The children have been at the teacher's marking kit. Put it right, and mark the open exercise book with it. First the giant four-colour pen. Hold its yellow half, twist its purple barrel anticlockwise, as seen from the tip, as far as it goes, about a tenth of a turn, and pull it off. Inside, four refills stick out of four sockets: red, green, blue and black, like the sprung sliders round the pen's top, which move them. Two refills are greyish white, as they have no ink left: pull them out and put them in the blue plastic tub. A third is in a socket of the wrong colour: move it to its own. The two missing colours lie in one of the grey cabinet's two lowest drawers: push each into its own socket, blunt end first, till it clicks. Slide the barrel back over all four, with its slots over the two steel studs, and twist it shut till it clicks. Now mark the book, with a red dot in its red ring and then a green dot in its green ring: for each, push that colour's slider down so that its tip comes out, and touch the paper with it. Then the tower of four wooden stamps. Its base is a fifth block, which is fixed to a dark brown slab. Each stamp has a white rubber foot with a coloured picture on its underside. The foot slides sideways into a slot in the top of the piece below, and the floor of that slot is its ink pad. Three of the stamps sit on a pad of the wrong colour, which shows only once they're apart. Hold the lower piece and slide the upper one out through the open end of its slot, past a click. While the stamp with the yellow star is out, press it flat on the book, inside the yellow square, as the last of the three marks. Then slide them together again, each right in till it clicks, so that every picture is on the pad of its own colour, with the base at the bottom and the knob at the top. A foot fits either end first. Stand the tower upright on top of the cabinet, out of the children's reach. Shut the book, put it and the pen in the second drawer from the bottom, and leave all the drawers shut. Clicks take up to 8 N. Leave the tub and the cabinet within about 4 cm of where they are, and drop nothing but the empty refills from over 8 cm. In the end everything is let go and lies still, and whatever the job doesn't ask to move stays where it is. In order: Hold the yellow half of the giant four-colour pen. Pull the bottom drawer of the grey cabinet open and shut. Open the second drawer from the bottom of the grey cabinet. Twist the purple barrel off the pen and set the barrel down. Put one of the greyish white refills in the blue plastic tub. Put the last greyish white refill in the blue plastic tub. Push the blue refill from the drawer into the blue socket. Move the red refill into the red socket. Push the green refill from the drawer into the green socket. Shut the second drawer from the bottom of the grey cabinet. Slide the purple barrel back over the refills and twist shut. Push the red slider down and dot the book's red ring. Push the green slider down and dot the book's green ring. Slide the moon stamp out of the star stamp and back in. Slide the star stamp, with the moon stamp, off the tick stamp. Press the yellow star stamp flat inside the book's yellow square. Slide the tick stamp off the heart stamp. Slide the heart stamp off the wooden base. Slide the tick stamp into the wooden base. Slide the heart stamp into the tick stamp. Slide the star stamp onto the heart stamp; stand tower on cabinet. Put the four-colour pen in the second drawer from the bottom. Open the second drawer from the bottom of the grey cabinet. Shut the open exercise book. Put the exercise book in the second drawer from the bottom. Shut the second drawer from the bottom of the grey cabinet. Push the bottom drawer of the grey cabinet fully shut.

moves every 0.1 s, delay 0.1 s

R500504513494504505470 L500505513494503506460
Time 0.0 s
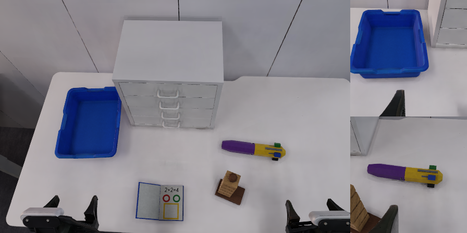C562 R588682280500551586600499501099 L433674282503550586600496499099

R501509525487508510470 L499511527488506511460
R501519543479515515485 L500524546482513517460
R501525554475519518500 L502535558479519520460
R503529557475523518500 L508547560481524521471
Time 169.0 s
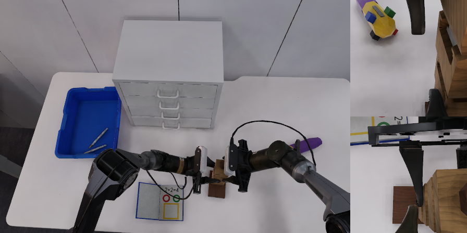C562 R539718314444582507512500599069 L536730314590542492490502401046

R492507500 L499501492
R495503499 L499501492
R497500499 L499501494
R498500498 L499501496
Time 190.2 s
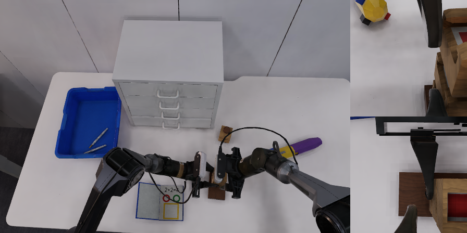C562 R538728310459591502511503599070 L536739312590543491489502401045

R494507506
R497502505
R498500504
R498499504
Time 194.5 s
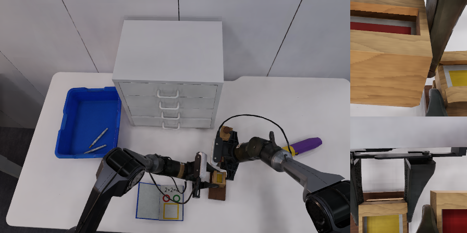C562 R536727328457588519516487598046 L536739312590543490488502401046

R502507487495499499490 L498500503
R502506488496499499490 L498500503
R502504492497499499490 L498500503
R501503495 L499500503
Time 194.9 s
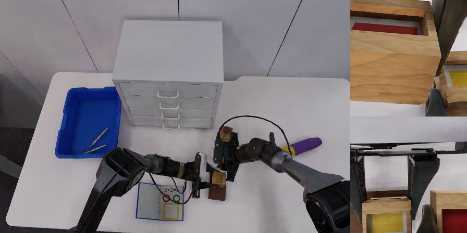C562 R537728326457589517517489598046 L536739312590543490488502401046

R501501497 L499500502
R501501498 L500500502
hold
hold
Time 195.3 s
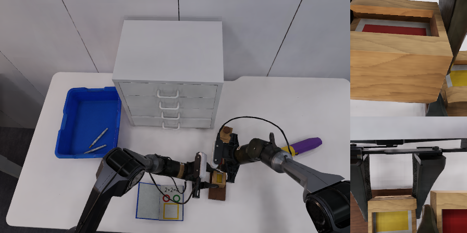C562 R537728325457589516516490598046 L536739312590543490488502401046

hold
hold
R512508509498505500490 L500500501500500500525
R524516519497510500490 L500500500500500500525
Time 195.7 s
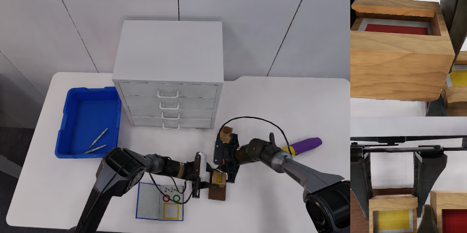C562 R537728325458589516516490598046 L536739312590543490488502401047

R543530526494514500490 L500500500500500500521
R554540529493515501490
R543538524495513501490
R528533516497509501490
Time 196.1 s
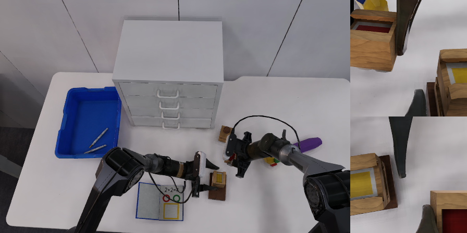C562 R554740332461591515533499594046 L535739312590543491489502401069

R511526510499505500490 L492496500
R503522508 L482492501
R501514507 L475488501
R501508507 L472485502
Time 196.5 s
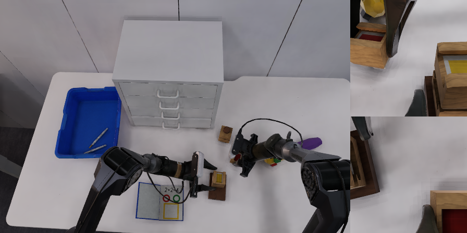C562 R557747333461591515537501593046 L531739313589544491490500401069

R501504506 L482487501
R500504505 L492491499
R500503505 L499494497
R500503505 L500495496
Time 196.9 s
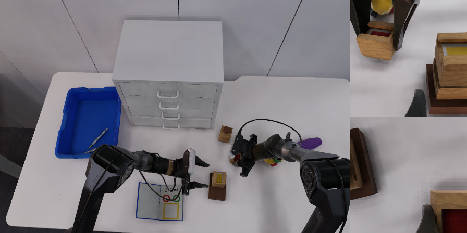C562 R557747333461591515537501593046 L526737314590543491490500400069

R501502504 L500495496
R500501503 L500495497
L500495498
L500497498
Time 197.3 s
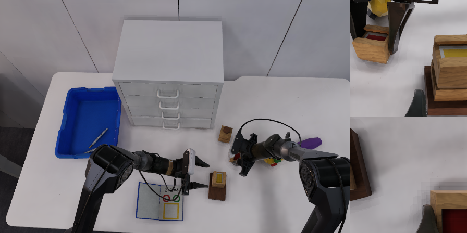C562 R557748334461591516537500593046 L526736314590543491489501401069

hold
hold
hold
hold
R500500500500500500526 L500500500500500500460
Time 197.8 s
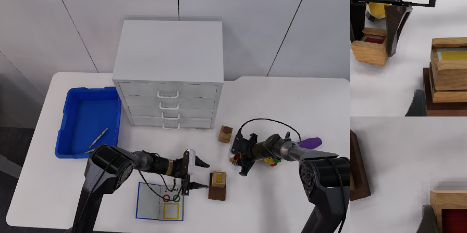C562 R557748335461591516537500593046 L526735313590543491489501401069

R500500500500500500526 L500500500500500500460
R500500500500500500521 L500500500500500500460
L500500500500500500464
L500500500500500500477
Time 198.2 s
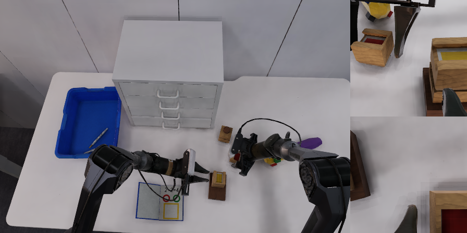C562 R557748335461591516537499593070 L526735313590543491489501401014

L500500500500500500495
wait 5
R502495498
R505490497
R509480496
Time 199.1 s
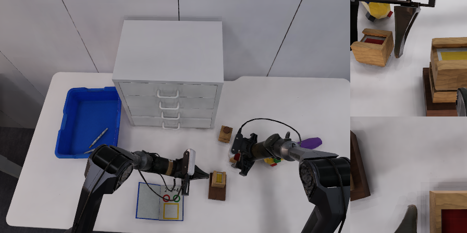C562 R557747335461591516537499593070 L526735313590543491489501401000

R512471493
R511460473497495499500 L496487484503496504500
R509452456494490497500 L492474467505492508500
R485463448497487492500 L497482461500493505500
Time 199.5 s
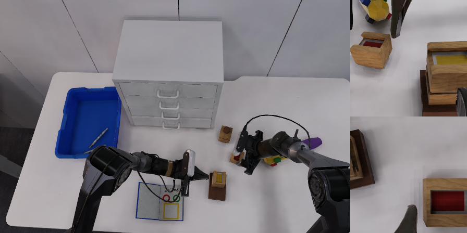C562 R560735331461591516534498594070 L525730308589545494491503400000

R464478450500485488500 L503499465493494499500
R447493453499484493500 L523524484496500500500
R443499459497485498500 L540539496501506502500
R463500475498491500500 L533533502503506502500
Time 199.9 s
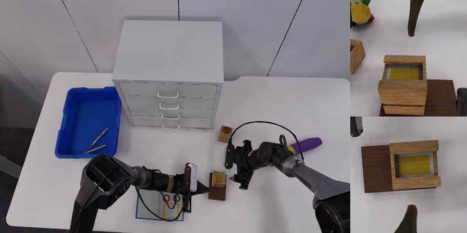C562 R544729315466594506515499599070 L531734299589545492491500400000

R483500488499496500500 L517520504502502502500
R497501497 L504510504
L502506504
L502506505
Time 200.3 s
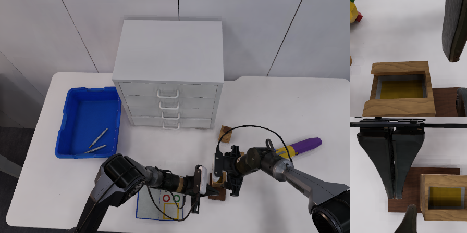C562 R540729312466594504511500599070 L535737299588546490488501401000

L502506505
L501505504
L501503502
hold
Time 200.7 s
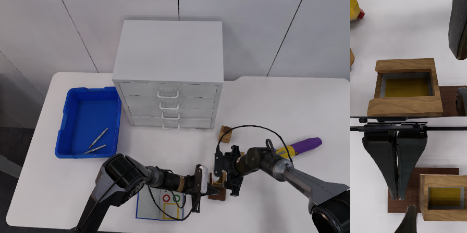C562 R540729312466594504512500599070 L535738300588547491489502401000

hold
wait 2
R498509498 L500507500
R496518496 L501514500
R493524497 L500516499
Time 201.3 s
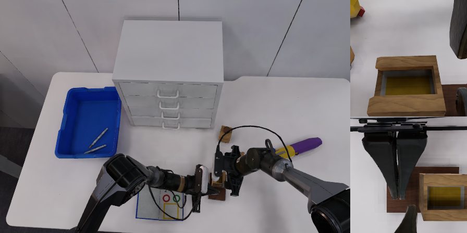C562 R540731312466594504512500599070 L535740300587548491489502401000

R490524498 L500514499
R490519500 L500510498500501499500
R491515500 L500508498500501500500
R493508499 L497512497499501502500
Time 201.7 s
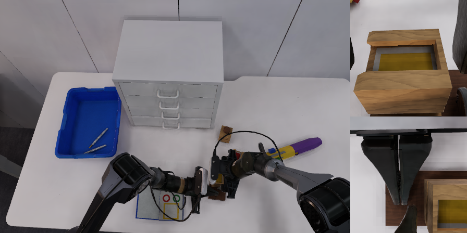C562 R538739312467594504512500599070 L535745300587548491489502401000

R495503499 L495518496498500503500
R497501498 L494517496498500504500
R497500498 L493516496498500504500
R497500498 L493516496498500505500
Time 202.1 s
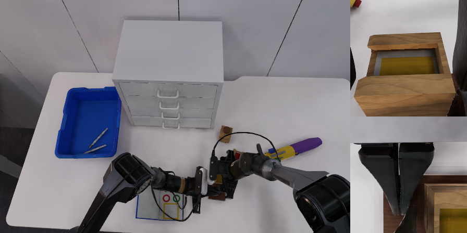C562 R537740312467594504512500599070 L536745300588546491488502401000

R498500498 L493516496499500505500
R498500499 L492516496499500505500
L492516496498500505500
L492516496498500505500
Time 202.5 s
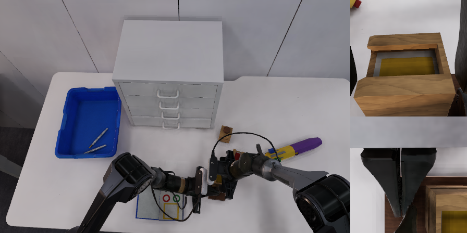C562 R537740312466594504512500599070 L536745300588546491488503401000

L492516496498500506500
R500499500500500500460 L492516496498500506500
R500499500500500500460 L492516496498500506500
R500500500500500500460 L492516496498500506500
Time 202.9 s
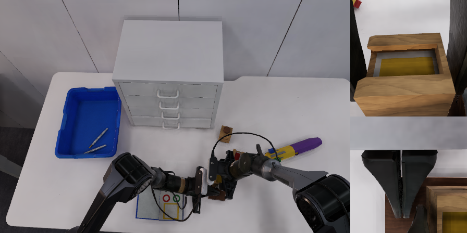C562 R537740312466594504512500599051 L536745300588546491488503401000

R500500500500500500460 L493515496498500505500
R500500500500500500460 L493514496498500505500
R500500500500500500460 L493514496498500505500
L493515496498500505500
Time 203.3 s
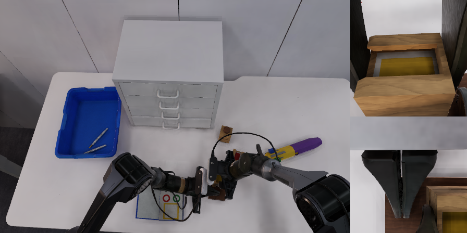C562 R537740312466594504512500599046 L536745300588546491488503401000

L493515496498500505500
L493515496498500505500
L493515496499500505500
L493515496499500505500
L493515496498500505500
L493515496498500505500
L493515496498500505500
R500499503 L489520494498500508500
R500499506 L486526493497500510500
R500498510502501500490 L486524493497500510500
R499497515503501500490 L487523493497500509500
R499496517504501501490 L487523493497500509500
R499495521505502501490 L487523493497500509500
R498494525506502501490 L487523493497500509500
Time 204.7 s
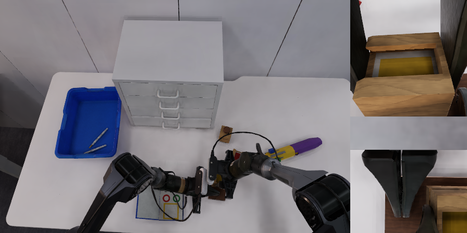C562 R537740312466594503511501599046 L536745300588546491488503401000

R498493529507503501490 L487523493497500509500
R498492533509503502490 L487524493497500509500
R498491535510504502490 L487523492497500509500
R498491532509503502490 L487523492497500509500
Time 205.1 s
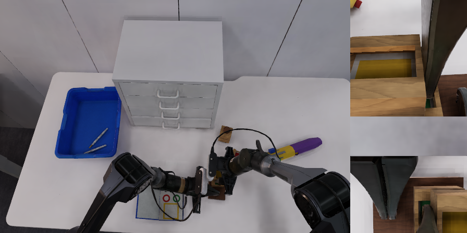C562 R537740317466594506512498599046 L536745300588546491488502401000

R498490530508503502490 L487524492497500509500
R498490525507502502490 L487523492497500509500
R498491520506502501490 L487523492498500509500
R498491517506502501490 L487524492498500509500
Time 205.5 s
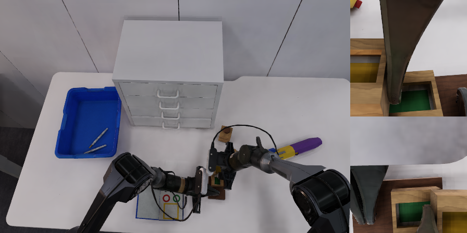C562 R537740321466594509513495599046 L536745300588546491488502401000

R498491516505502501490 L487523492498500509500
R499491515505502501490 L488523493497500509500
R499492513504502501490 L487523493497500509500
R499493509503501501490 L487523493497500509500
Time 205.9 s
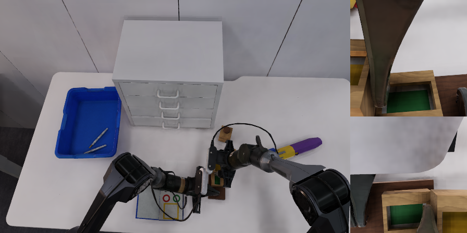C562 R536739323466593512514493599046 L536745300588546491488503401000

R501496503 L487523492497500509500
R502499500 L487524492497500509500
L487523492497500509500
R501500498 L487523492497500509500
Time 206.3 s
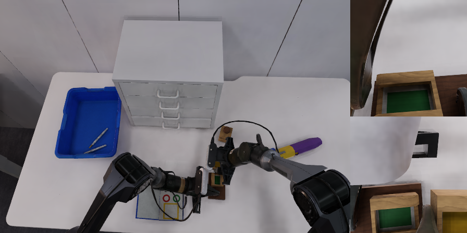C562 R536737325465593514515491598046 L536745300588546491488503401000

R500501498 L487524492497500509500
R500501498 L487524492497500509500
R500501498 L487523492497500509500
R500501498 L487523492497500509500
R500501498 L487524492497500509500
R500501498 L487524492497500509500
R500501498 L487523492497500509500
L487523492497500509500
L487524492497500509500
L487524492497500509500
R511490501505500501490 L487523492497500509500
R522480502510500502490 L487523492497500509500
R537471514511506502490 L487524492497500509500
R546466527510512502490 L487524492497500509500
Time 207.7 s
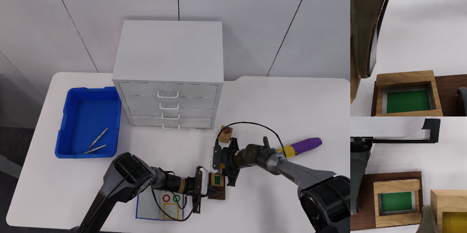C562 R542733325464591520514484598046 L536745300588546491488503401000

R549476542503515501490 L487523492497500509500
R549488548496513499490 L487523492497500509500
R543508551490506498490 L487524492497500509500
R538526550486501497490 L487524492497500509500
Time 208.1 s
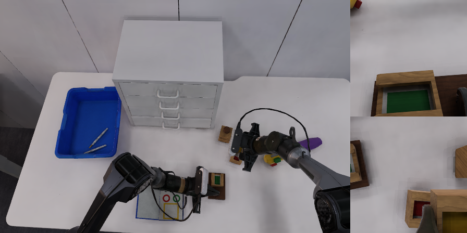C562 R557726339467590528528481594046 L536745300588546491488503401000

R532543542485494499490 L487523492497500509500
R528551536485490500490 L487523492497500509500
R517541521490491501490 L487524492497500509500
R507529508494495501490 L487523492497500509500
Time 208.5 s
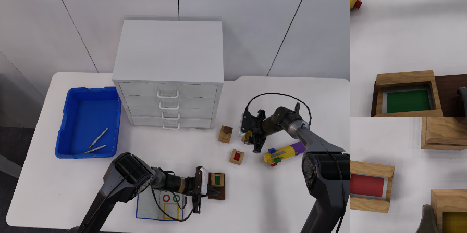C562 R570742354467594510523497597046 L536745300588546491488503401000

R501519501498498500490 L487523492497500509500
R497516501 L487524492497500509500
R498511502 L487524492497500509500
R497508502 L487523492497500509500
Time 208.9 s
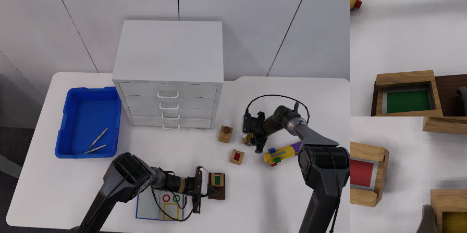C562 R570746353467594507520500598046 L536745300588546491488503401000

R497505502 L487523492497500509500
R497504502 L487524492497500509500
R497504501 L487523492497500509500
R497504501 L487523492497500509500
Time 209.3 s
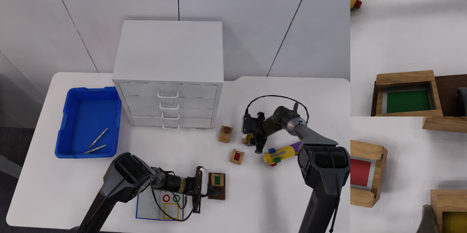C562 R570747354468594507520499598046 L536745300588546491488503401000

R497502501 L487524492497500509500
R497501501 L487524492497500509500
R498500501 L487523492497500509500
L487523492497500509500
